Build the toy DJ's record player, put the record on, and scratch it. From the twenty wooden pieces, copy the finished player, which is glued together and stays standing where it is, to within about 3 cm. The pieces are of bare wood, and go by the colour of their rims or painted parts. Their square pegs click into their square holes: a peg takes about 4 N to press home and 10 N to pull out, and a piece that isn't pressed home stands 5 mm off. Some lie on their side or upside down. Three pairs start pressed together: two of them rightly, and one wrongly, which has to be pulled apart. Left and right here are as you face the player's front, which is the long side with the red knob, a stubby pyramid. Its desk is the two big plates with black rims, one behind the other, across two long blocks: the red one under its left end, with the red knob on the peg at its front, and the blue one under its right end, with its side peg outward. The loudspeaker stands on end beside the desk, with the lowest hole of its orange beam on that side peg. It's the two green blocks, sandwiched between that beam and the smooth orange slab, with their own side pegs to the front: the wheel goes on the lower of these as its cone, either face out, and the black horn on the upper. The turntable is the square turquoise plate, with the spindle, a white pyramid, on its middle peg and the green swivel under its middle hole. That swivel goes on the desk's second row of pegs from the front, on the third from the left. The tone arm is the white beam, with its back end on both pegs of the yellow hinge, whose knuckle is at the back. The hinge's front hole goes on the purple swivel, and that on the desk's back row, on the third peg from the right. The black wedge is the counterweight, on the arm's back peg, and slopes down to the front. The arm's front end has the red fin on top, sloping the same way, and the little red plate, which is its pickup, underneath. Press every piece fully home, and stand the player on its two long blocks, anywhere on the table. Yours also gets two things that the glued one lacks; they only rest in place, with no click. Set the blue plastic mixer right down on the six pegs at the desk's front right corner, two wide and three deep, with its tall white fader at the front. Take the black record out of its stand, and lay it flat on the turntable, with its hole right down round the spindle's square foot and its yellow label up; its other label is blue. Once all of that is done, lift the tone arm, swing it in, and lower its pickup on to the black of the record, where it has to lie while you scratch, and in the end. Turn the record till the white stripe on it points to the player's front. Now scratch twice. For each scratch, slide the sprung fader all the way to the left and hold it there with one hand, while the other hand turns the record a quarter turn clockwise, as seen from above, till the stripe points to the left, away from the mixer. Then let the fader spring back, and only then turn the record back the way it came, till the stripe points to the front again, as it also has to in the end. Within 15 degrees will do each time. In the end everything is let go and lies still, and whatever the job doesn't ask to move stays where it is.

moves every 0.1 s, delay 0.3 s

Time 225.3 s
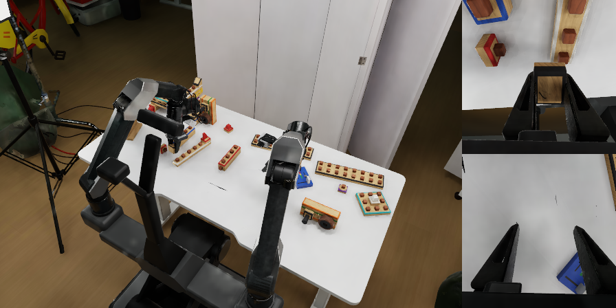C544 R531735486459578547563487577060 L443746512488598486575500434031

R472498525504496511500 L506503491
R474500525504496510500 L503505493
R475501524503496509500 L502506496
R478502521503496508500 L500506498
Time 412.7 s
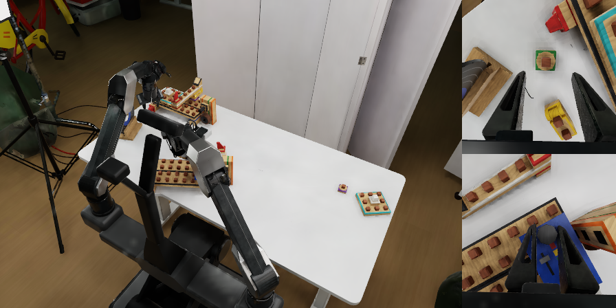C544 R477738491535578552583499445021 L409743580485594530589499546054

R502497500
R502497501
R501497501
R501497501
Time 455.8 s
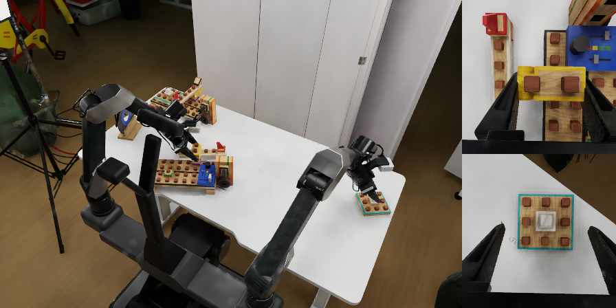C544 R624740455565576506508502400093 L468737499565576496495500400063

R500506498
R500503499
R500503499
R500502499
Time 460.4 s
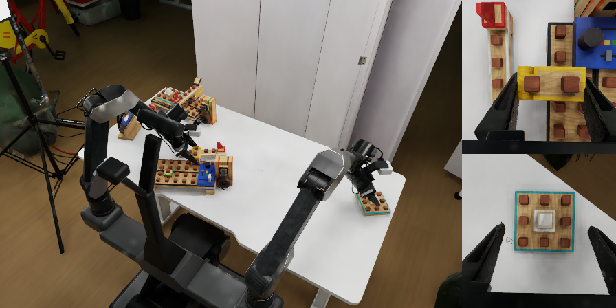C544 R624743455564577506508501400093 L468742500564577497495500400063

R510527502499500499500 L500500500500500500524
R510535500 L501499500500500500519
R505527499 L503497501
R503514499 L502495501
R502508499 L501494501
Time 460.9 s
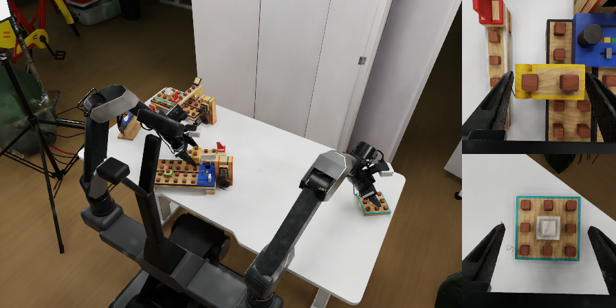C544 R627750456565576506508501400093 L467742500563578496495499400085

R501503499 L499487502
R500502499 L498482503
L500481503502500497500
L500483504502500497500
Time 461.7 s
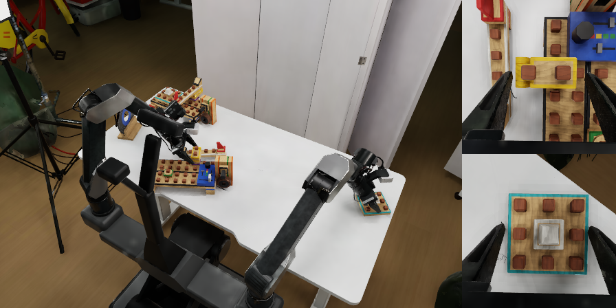C544 R628754456565576505508501400093 L465738500561579496495499400085

L500486503
L501488503
L502492502
L503494502
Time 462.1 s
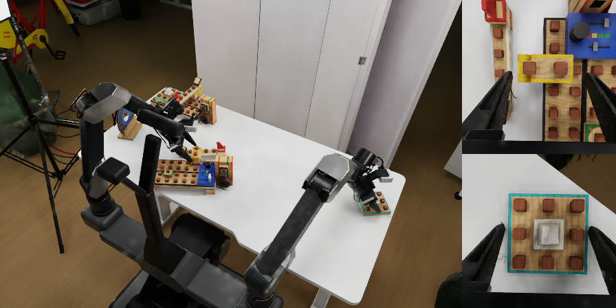C544 R628754456565576505508500400093 L464735500561579496495499400085

L502495502
L502495502
L502495502
L502496502
L502497501
hold
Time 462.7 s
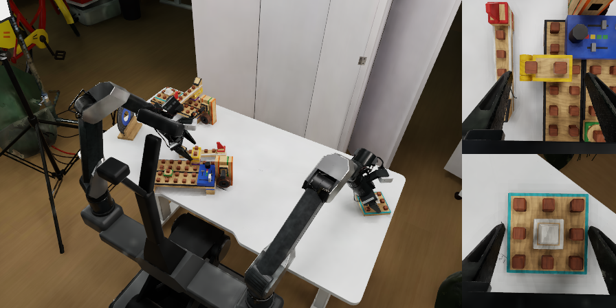C544 R628754456565576505508500400093 L464734500562578496495499400085

hold
hold
hold
R500500500500501500460
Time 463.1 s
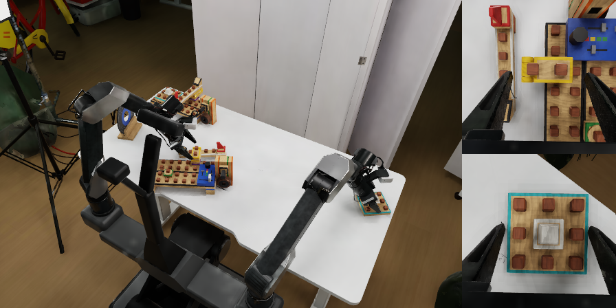C544 R628754456565576505508500400093 L464733500563578496495499400085

R500500499500501500460
R500500500500500500460
R500500500500500500460
R500500500500500500460
R500500500500500500460
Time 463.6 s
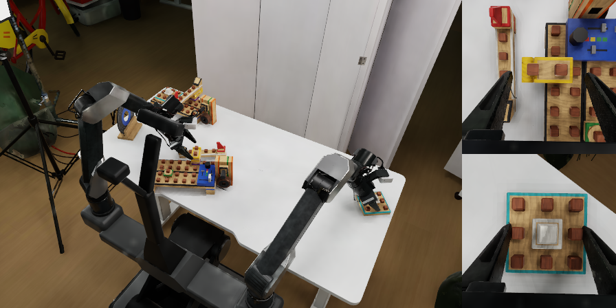C544 R628754456564576505508500400077 L464733500563578496495500400085

hold
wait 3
R500490500 L491499503500498503473
R500481501 L482497505500496507473
R494473509501498500490 L474495508500494510484
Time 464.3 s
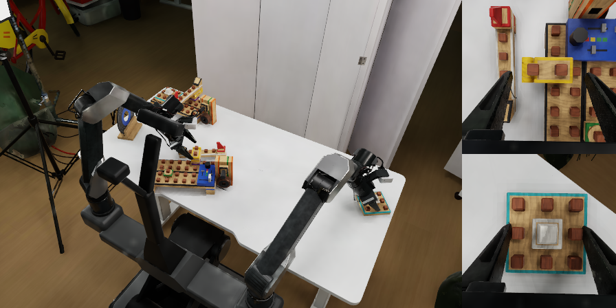C544 R628754456564576505508500400077 L464733500563578496495500400085

R489467518502496499490 L472494509500494510500
R489471518502496498490 L479495507500495507500
R486475520502495498490 L479497512500494510500
R482476520501495499490 L474499517500493514500
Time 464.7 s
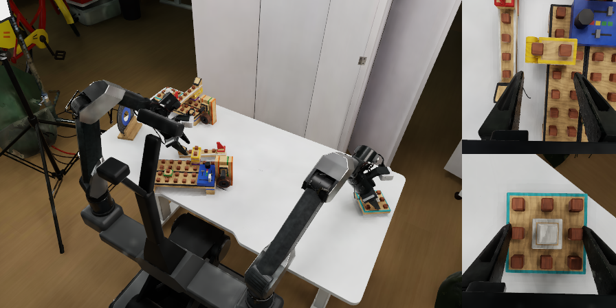C544 R626748457563578504510498400077 L456732502553584499501499400059

R487480516502496499490 L482499514500495510500
R485478517502496499490 L482502516499494511500
R481477517501495499490 L477503521498493515500
R476473521502494499490 L474502526497493517500
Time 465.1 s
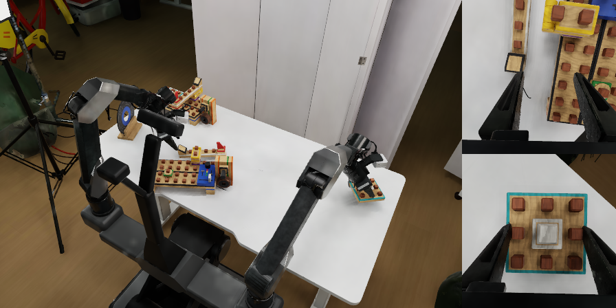C544 R620741464563577509516499401077 L448730507542591504508500400058

R474471522502493499490 L474502527497493517500
R474472519502493499490 L478502527497494516500
R473473518502494498490 L481502526496495514500
R472474517502494498490 L487504523497496512500
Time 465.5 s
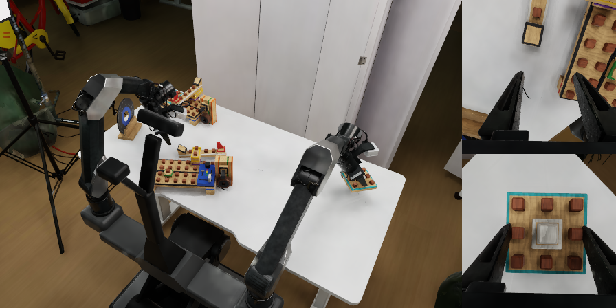C544 R612734470561578513523498403077 L438730515521598504517501401058

R471475517502493499490 L490505522497497510500
R470476516502493499490 L493506518497498508500
R469477516502493499490 L494506517498498506500
R467479515502493499490 L495506513498499505500
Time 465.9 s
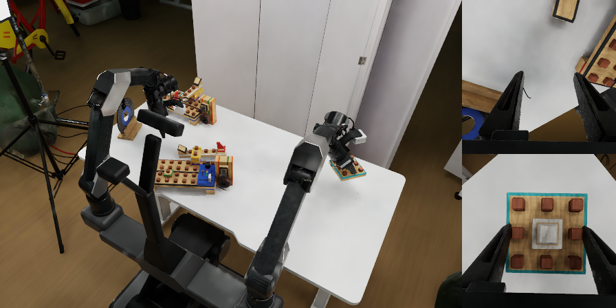C544 R601726477560577519532499405077 L433730524504600501521500402058

R467480515502493499490 L495506511498499505500
R466481514501492499490 L495507508499499504500
R466482514501492499490 L495508507499499504500
R465484513502492499490 L496508505499499503500
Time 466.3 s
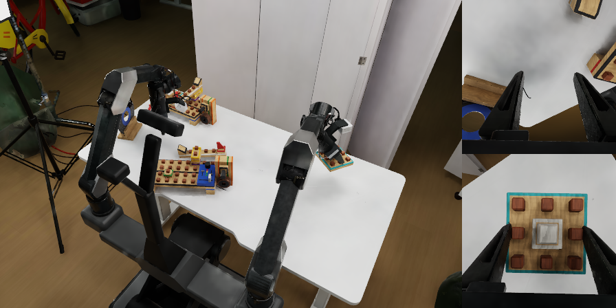C544 R589720482558577525540499409077 L431732530498600499523499403058

R465485512502492500490 L497508504
R464487511502493500490 L497508502
R464489511502493499490 L497509501
R463490511501491499490 L497510500
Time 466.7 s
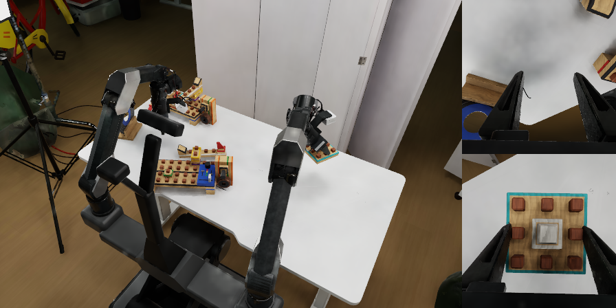C544 R576715487556577531550499413077 L430734532495600498524500403058

R463491510501491500490 L497509499
R463492509501492500490 L497506499
R462492509501492500490 L497503499
R461493508502492500490 L497502500
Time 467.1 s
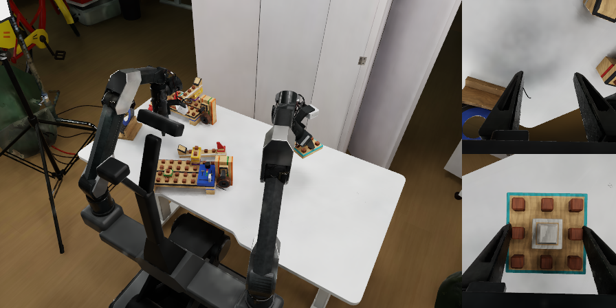C544 R562713491552577537559499419077 L430737532495600499524500403058

R462495508502492500490 L498502500
R461496506501492500490 L498502500
R461495505501492500490 L498502500
R461494504501491500490 L498501500
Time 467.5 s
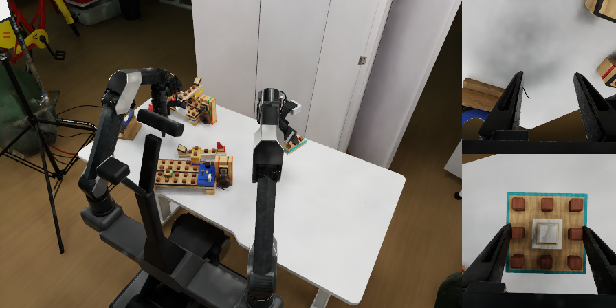C544 R548712494548577543567499426077 L430737532495600498524500403058

R462494503501491500490
R461495501501492500490
R461494500502492500490
R461495499502491500490
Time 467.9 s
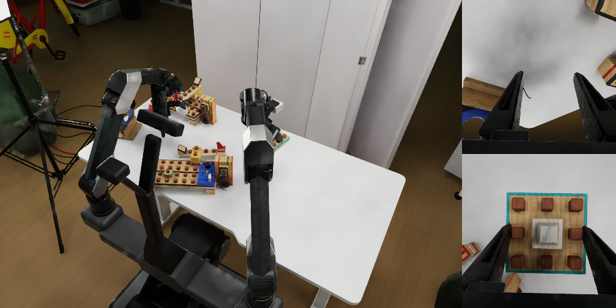C544 R533711496543577547575499434077 L430737532495600498525500403058

R462495499501492500490
R461497498501492500490
R461498499501491500490
R461501498500492500490
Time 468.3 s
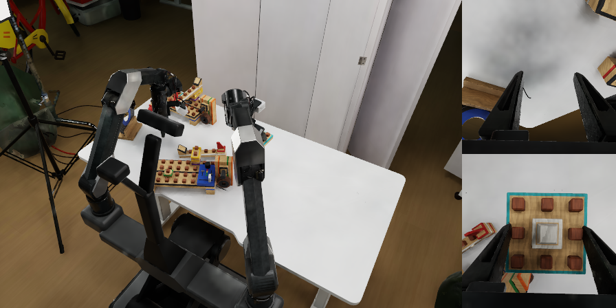C544 R518711495537577552582499443077 L430737532495600498524500403058

R462502497500492500490
R461502497501492500490
R462503497501492500490
R462505497501492500490
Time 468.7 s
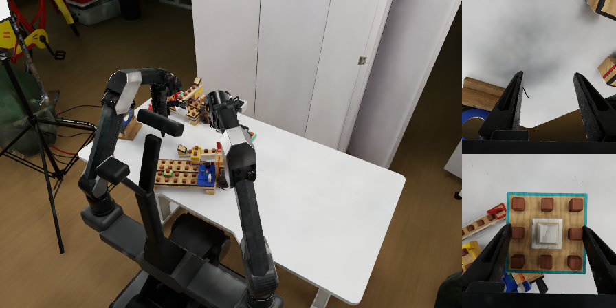C544 R504710495531577556588500452077 L430737532495600498524500403058

R462507497500492500490
R462509495500492500490
R462509496501492500490
R463510495500493500490
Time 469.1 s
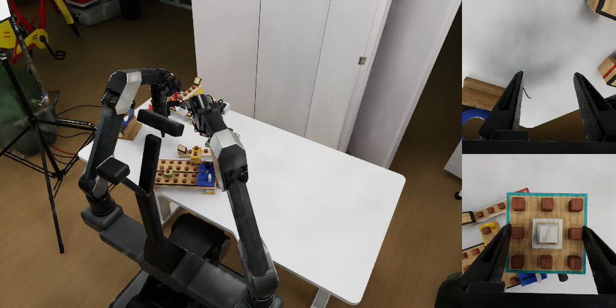C544 R489712493524577560593500462077 L430737532495600498524500403058

R464510495500493500490
R463510495501493501490
R463512494501493501490
R464513493500493500490
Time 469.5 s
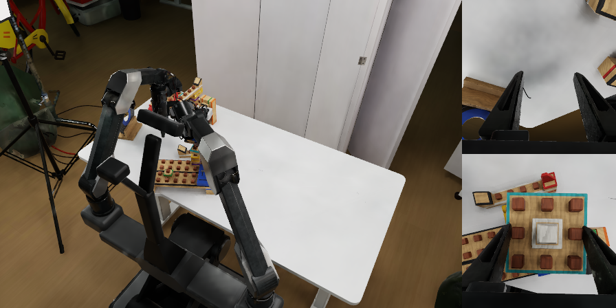C544 R475717491518577561596499472077 L430737532495600498524500403058

R465514492500493500490
R466514492500494500490
R468513491500494500490
R473510493500495500490
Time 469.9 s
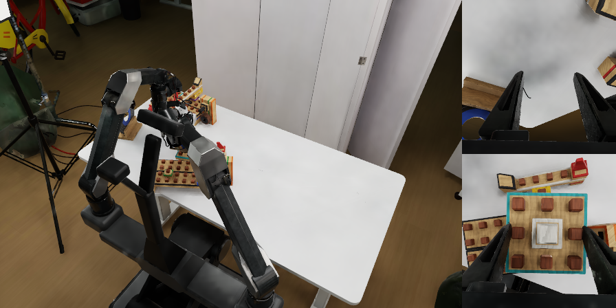C544 R461722489512577563598500481077 L430737532495600498524500403058

R477509494501495500490
R480507495501496501490
R483506494500497500490
R486505495
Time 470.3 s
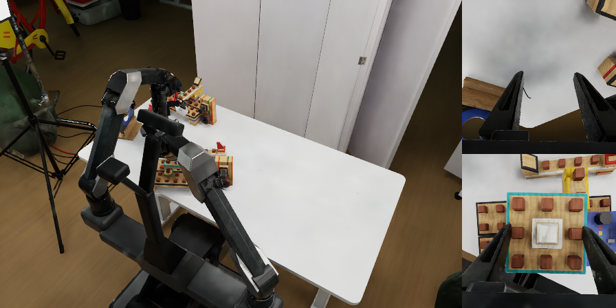C544 R451727487508577563599499488077 L430737532495600498524500403058

R488505497501498501490
R491506497
R493506497
R493504498
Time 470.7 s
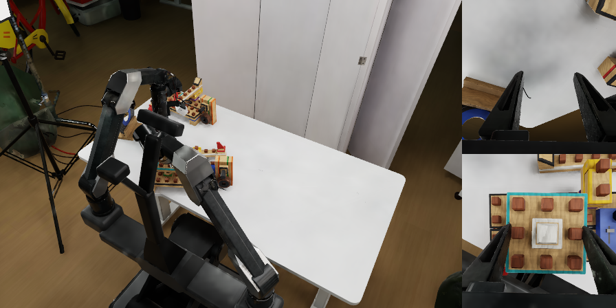C544 R445730485505577564600500492077 L430737532495600498524500403058

R493504499501499500490
R494503500
R496505499
R497507500
